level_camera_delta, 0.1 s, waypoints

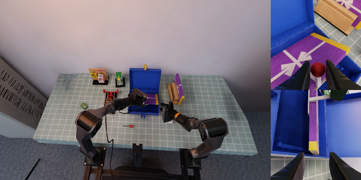R 160 953 423, -56 43 71, 3 -84 54, 32. L 34 932 474, 67 60 44, 67 -22 -71, 19. Camera 1053, -2 86 50, 100 2 0

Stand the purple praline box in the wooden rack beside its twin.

R501500500500501500499 L501498498501500499493
